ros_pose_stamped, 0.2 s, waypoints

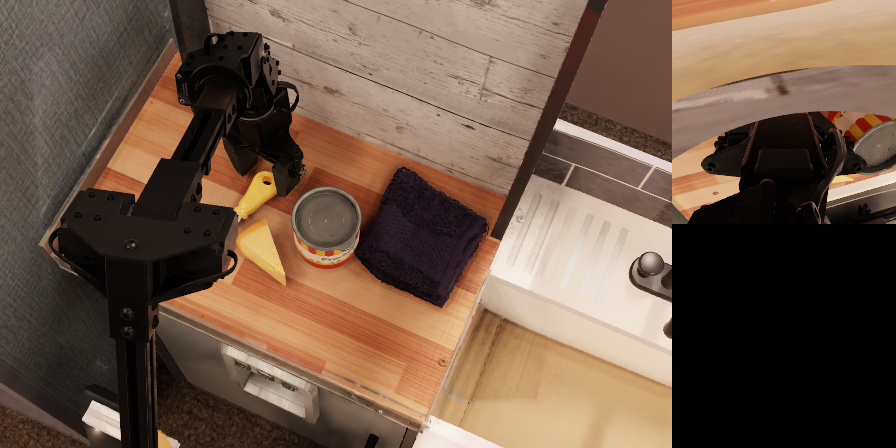R 350 94 25, -15 -16 -97, -13 -97 18, 42. Camera 22 -147 866, 34 17 -93, 45 -89 0
pose: {position: {x: 0.3502, y: 0.0944, z: 0.0255}, orientation: {x: 0.991, y: -0.073, z: -0.072, w: 0.088}}
gripper: {position: 0.0421}

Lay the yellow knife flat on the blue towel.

pose: {position: {x: 0.3474, y: 0.0913, z: 0.0214}, orientation: {x: 0.990, y: -0.073, z: -0.076, w: 0.090}}
gripper: {position: 0.0000}
